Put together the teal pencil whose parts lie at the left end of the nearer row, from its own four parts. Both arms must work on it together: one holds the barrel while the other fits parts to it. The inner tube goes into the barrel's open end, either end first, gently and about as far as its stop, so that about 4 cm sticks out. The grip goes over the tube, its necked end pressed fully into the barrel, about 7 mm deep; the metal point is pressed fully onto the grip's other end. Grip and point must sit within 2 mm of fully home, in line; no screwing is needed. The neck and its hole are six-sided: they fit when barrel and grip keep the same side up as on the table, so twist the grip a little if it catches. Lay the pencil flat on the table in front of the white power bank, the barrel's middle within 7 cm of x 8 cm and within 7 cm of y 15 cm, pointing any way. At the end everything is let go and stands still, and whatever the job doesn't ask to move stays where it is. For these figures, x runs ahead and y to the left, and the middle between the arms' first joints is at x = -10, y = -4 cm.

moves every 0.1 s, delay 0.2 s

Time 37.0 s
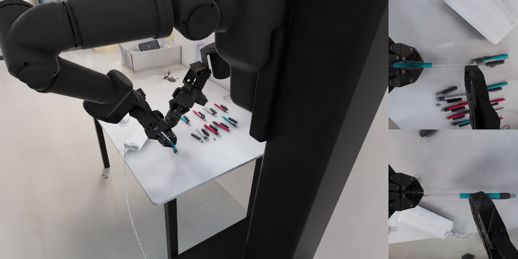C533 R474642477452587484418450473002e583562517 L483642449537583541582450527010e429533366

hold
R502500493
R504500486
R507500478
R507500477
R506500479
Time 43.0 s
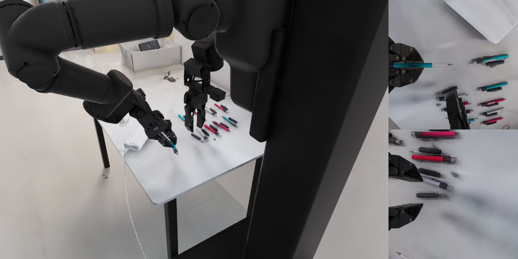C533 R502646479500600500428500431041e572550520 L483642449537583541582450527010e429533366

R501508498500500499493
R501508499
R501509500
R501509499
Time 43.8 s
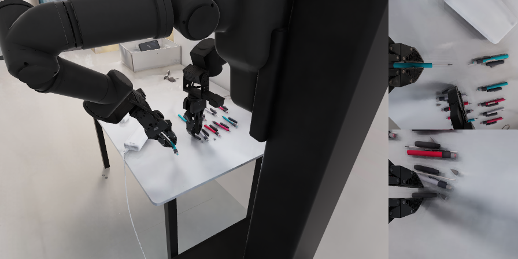C533 R501652479500600501428501430020e570553518 L483642449537583541582450527010e429533366

hold
hold
R500500500500500500481
R500500500500500500481
R500500500500500500488
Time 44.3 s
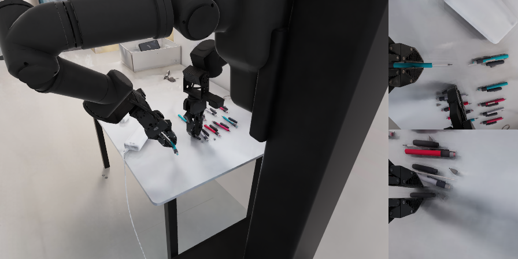C533 R501653479500600500428501431017e571554518 L483642449537583541582450527010e429533366

R500500500500500500491
R500500500500500500491
R500500500500500500491
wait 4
R500492500499500501491
R499483500
R488481502497505505491
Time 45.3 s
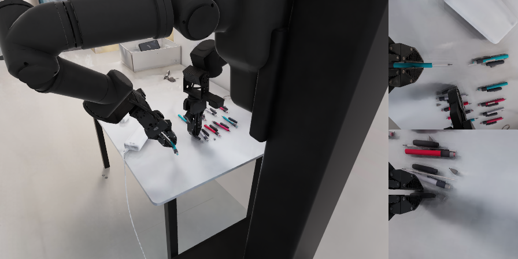C533 R502653479500600500428500431011e571554518 L483642449537583541582450527010e429533366

R477484503495509510491
R475491504493511511491
R475495502493511510491
R475497503493511510491
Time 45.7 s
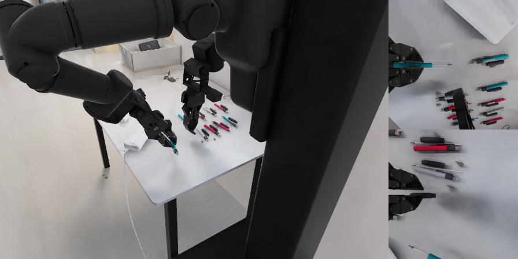C533 R495646479490599495423489437011e575553520 L483642449537583541582450527010e429533366

R475497503493511511491
R476497505494511510491
R477497503493511510491
R486498502496507506491
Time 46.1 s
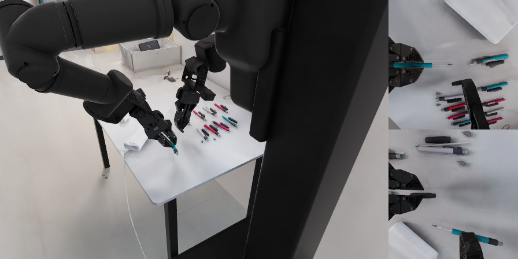C533 R485644480474596488418471451011e579556519 L483642449537583541582450527010e429533366

R489500502497506505491
R485498502496506506491
R487499502496506505491
R491499502497505504491e504508495
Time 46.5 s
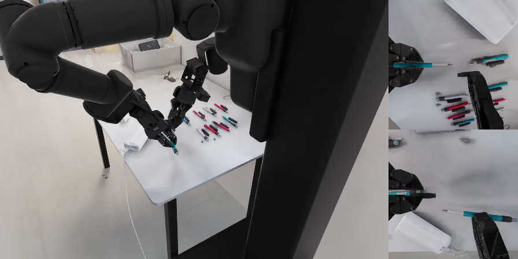C533 R477643481462591485417459462011e581559518 L483642449537583541582450527010e429533366

R495500497498503503491e505509495
R497500494498503502491
R498499492498503502491
R497499492498502502491
